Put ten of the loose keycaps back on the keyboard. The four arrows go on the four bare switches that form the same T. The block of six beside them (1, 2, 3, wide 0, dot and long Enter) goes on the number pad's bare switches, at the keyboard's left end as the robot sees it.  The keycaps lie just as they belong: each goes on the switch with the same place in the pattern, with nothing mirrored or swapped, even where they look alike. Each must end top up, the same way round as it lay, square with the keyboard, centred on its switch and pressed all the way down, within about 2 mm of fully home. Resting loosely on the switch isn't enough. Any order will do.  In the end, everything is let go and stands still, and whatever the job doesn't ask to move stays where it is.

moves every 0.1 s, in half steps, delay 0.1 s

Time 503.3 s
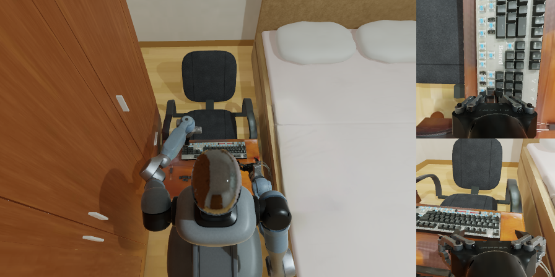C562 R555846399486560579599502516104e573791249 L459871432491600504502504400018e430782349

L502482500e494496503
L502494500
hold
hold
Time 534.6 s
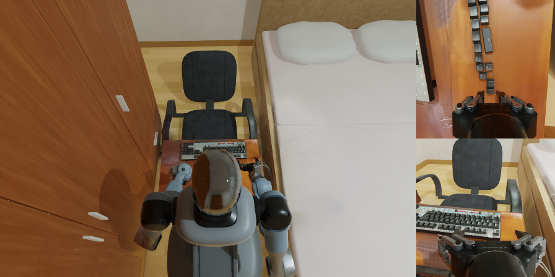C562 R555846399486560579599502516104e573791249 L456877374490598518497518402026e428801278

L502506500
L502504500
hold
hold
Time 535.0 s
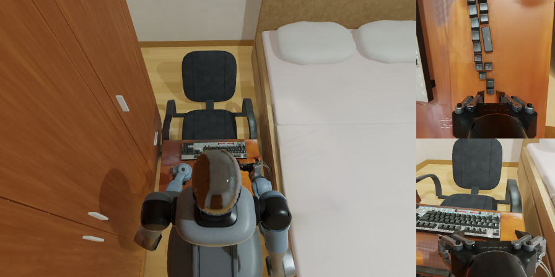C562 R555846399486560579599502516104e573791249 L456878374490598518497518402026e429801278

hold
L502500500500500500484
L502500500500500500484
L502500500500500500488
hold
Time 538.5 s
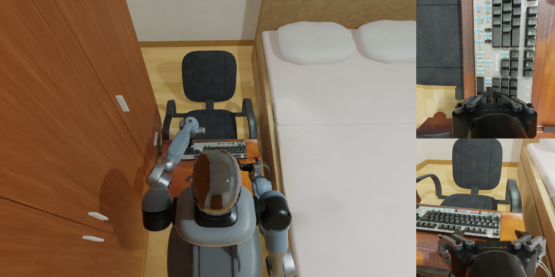C562 R555846399486560579599502516104e573791249 L464868431490599505502506400014e437787344

L500504510492498501500e495470535
L491502507
L492500503
L496500501
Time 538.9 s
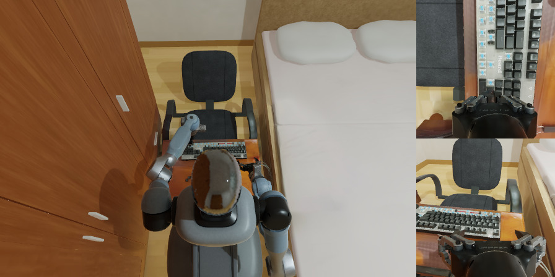C562 R555846399486560579599502516104e573791249 L464869432489599501502501400014e438783349

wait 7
L496500501
L494502501
L496502501
Le483492505
L500504500e481490507
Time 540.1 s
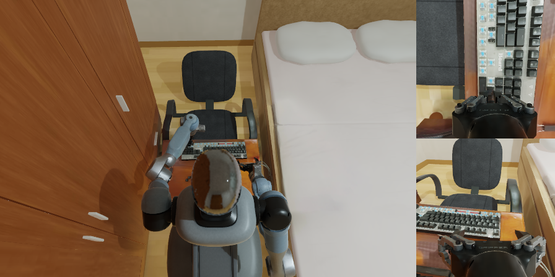C562 R555846399486560579599502516104e573791249 L463869432490599501503501400014e437783350

L496504501
L502508498
L502510498
L501510496
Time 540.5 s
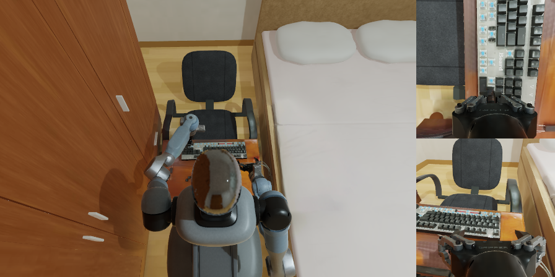C562 R555846399486560579599502516104e573791249 L463870432489599501502501400014e435782350

L502510498e485492504
L503510495e483488507
L500510498
L500504500
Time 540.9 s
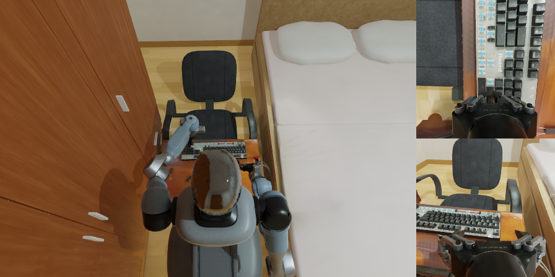C562 R555846399486560579599502516104e573791249 L463871432489599501502501400014e434781351

L502502500
L502502500
L500502500
L500502500
L502502500
Le498502498
L500500500e498502498
Le498502498
Le498502498
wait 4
L500500500502500500514
hold
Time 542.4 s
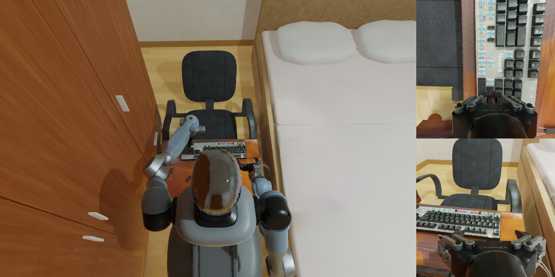C562 R555846399486560579599502516104e573791249 L463872432489599501502501400015e434780351

hold
L500498498498500500494
L499500496498500500492
L502500498500500500494
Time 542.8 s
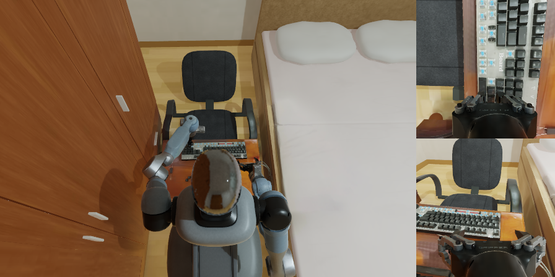C562 R555846399486560579599502516104e573791249 L463871432489599502503502400022e433781351

hold
hold
hold
hold
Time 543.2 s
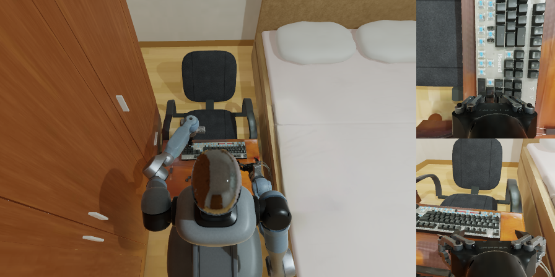C562 R555846399486560579599502516104e573791249 L463871432489599502502502400019e433781351

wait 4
L498492500e496498503
L498478498e490496502
L500472498e490494502
L504482501e496496503
L504494499
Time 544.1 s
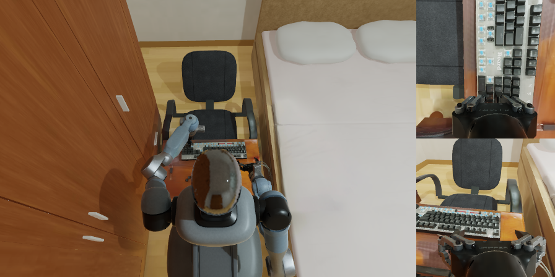C562 R555846399486560579599502516104e573791249 L463868432489599502503502400019e432780351

L502500498
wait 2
L508496485511492504506
L516490473526486510506
L531486451534490509500
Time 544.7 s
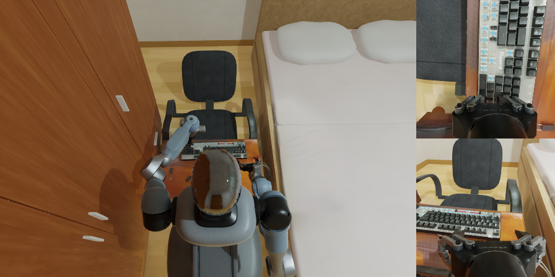C562 R555846399486560579599502516104e573791249 L462867431486599507508509401021e431783347

L535480440535494507500
L538484421525500494500
L532486418519506489500
L509480430519510493500e489536378
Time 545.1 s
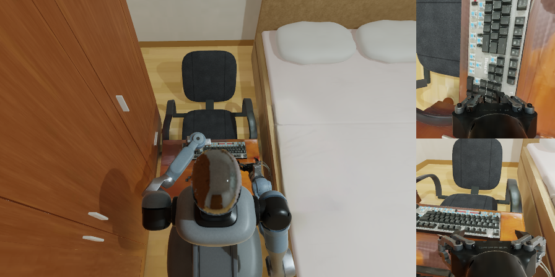C562 R555846399486560579599502516104e573791249 L467863419482594528509530405024e432797324

L511488454511506494500e513528413
L506498448507506493500
L501496441507510495500
L493502420505514495500e488508388
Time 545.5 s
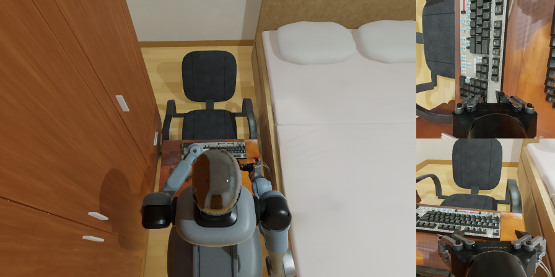C562 R555846399486560579599502516104e573791249 L468861409487592537505538407024e431801306

L500498449505510495500e517510412
L496508448501504496500
L489514443502504498500
L484522428500506498500e494490412
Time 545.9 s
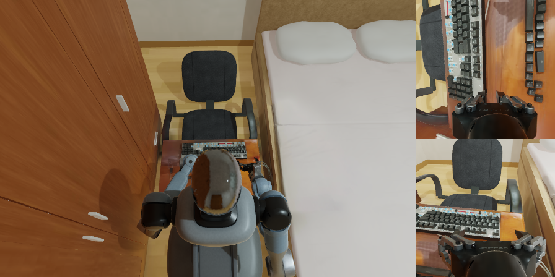C562 R555846399486560579599502516104e573791249 L467862397492591540500540408024e430802290

L490514451e512496433
L491520453492502499500
L487526454488502500500
L484530448486502500500
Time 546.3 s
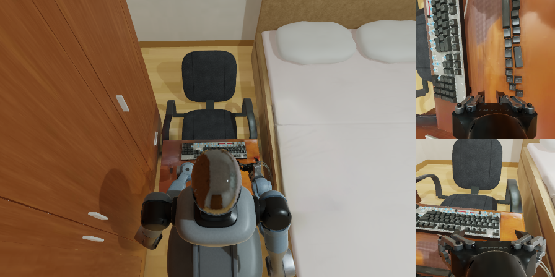C562 R555846399486560579599502516104e573791249 L464867385493593536497536407024e429801278

L487526457490502502500e506496475
L492516475494502501500e513500480
L497514478490500500500
L493514481488500502500
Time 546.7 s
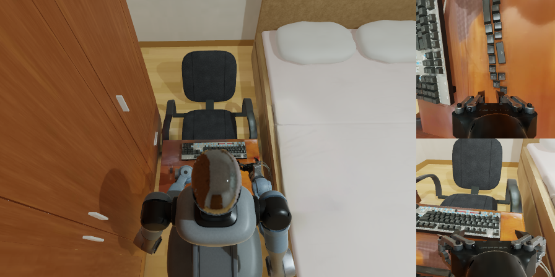C562 R555846399486560579599502516104e573791249 L463871379493595531495530405024e429800275

L496514485488500502500
L496514488490500502500
L498512490492500499500
L500510488492502499500
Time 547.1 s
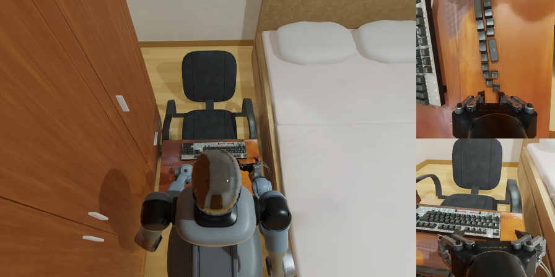C562 R555846399486560579599502516104e573791249 L461873376492597524495523403024e429800277

L496510488492502501500
L496510490492500501500
L497508492
L500504498
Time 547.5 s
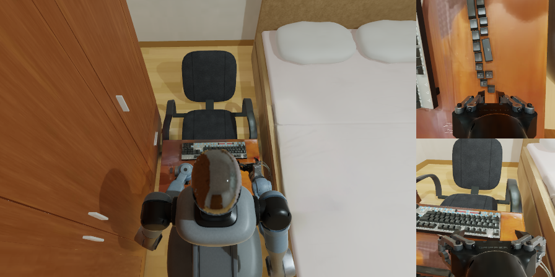C562 R555846399486560579599502516104e573791249 L461875373492598518495518402024e429801278

hold
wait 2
L504502499500498498500
L506506501499496496500
L502508502
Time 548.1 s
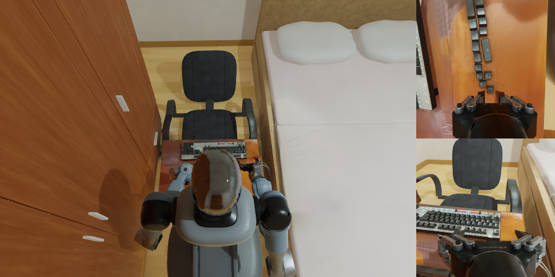C562 R555846399486560579599502516104e573791249 L461876373493598518495517402024e429801278

L500508500
L500508500
L500508500
L500508500e490498502
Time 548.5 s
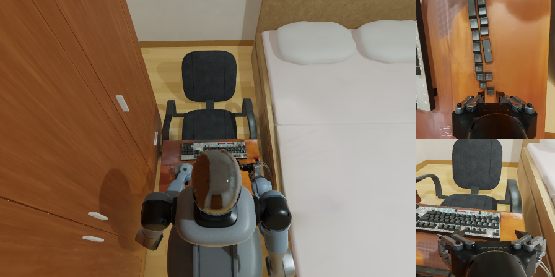C562 R555846399486560579599502516104e573791249 L461877374493598518496517402024e430801278

L500506500e490498502
L498504500
hold
hold
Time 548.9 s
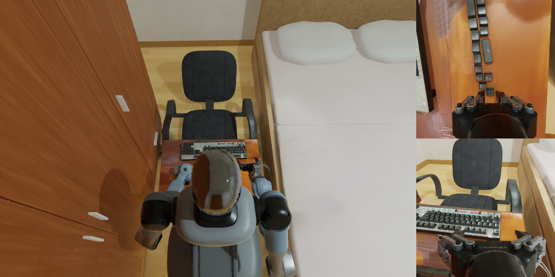C562 R555846399486560579599502516104e573791249 L461878373493598517496517402024e429801279

hold
L500500500500500500486
L500500500500500500486
L498500500500500500489
hold
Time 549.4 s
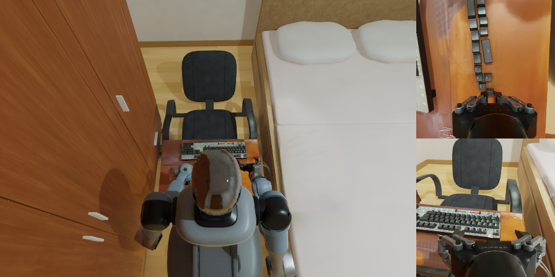C562 R555846399486560579599502516104e573791249 L462878373493598517496517402014e429801279

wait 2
L500484500504500499506
L500470498506500499500
L504450536512500498500
L508438574514500498500
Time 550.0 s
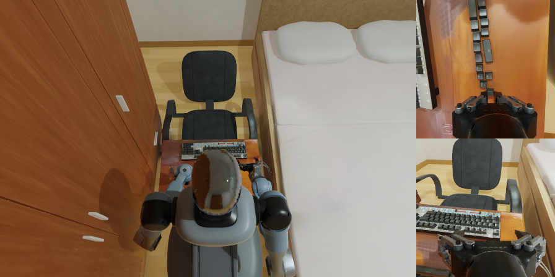C562 R555846399486560579599502516104e573791249 L462875374494598520496520402014e428801279

L508442588512500498500
L511456579508500497500
L509466569
L505480544
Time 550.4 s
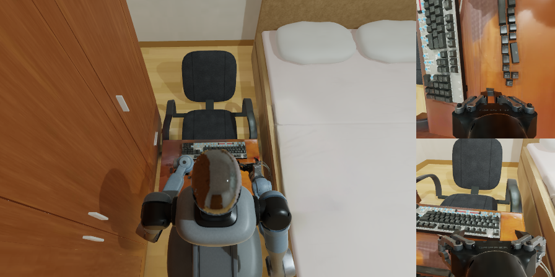C562 R555846399486560579599502516104e573791249 L463865389495596527497527404014e429802288

L506486548e495500547
L509492555e496498561
L506486576502500498500
L503492546
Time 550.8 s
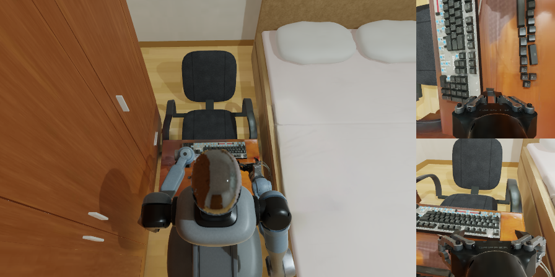C562 R555846399486560579599502516104e573791249 L464862402496596527497527404014e430802301

L505500546496498499500
L509506559494498499500e504488576
L512502577494500499500e501480593
L500502549
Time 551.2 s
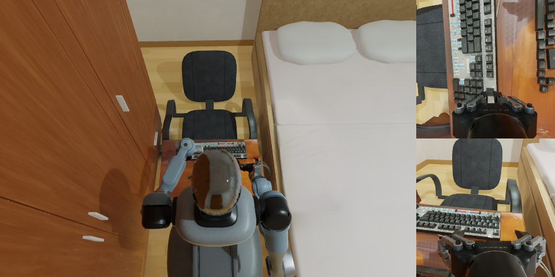C562 R555846399486560579599502516104e573791249 L466862411498597525498525403014e432801311

L501510546492498501500
L512518549486498500500
L511514557486498500500e512468589
L505514546488498502500e498466577
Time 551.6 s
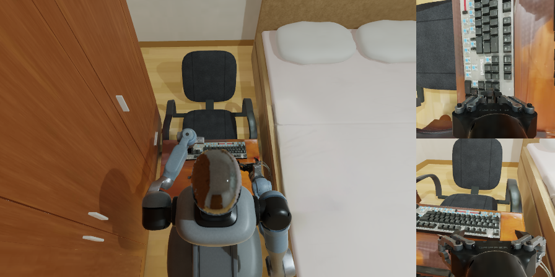C562 R555846399486560579599502516104e573791249 L468864423498599517499517401014e434797326

L494508525494498503500
L499510518492498503500
L505512517488498502500
L507510521488498502500e507468556
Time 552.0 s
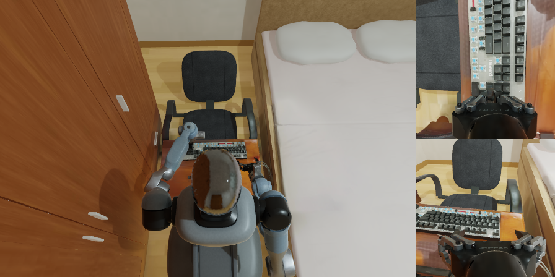C562 R555846399486560579599502516104e573791249 L468866428495599511500511401014e435792337

L504508515490498502500e496468549
L494508515493498505500
L496508515492498503500
L504508514492498501500
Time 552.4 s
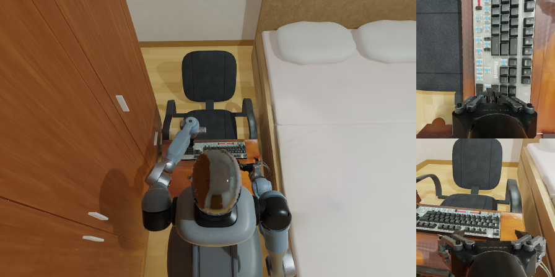C562 R555846399486560579599502516104e573791249 L468868430494600505502506400014e436787344

L504506514494498501500e504472536
L504504510e494474529
L493500505
hold
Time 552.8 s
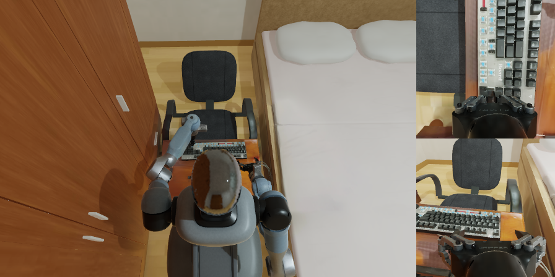C562 R555846399486560579599502516104e573791249 L469869433494600502503502400014e437783349

hold
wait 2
L502502498498502500500
L502504498
L502506498
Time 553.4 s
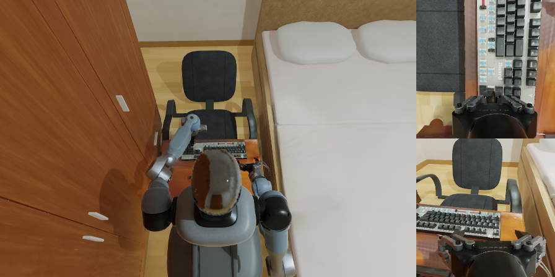C562 R555846399486560579599502516104e573791249 L468869432493600502502502400014e437783350

L504506499e489490508
L502508500e485488510
L496508499
L498510498
